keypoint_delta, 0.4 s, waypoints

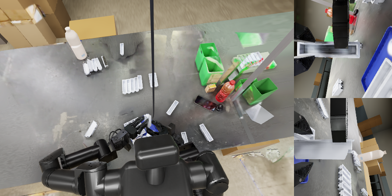R -9 1139 382, -76 27 59, 65 27 71, 58. L -32 1069 397, 66 28 70, -76 26 60, 27. Camera 1268, -2 89 46, 100 2 0

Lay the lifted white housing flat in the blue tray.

R577473459503524495513527497 L496496497516502482476515516
